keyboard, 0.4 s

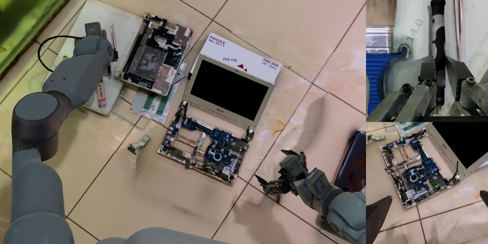R 234 1262 224, -47 71 52, 74 0 67, 101. L -250 1423 602, -4 93 35, 99 -1 15, 14. Camera 1467, 0 97 26, 100 0 0

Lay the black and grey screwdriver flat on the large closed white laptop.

L> x14
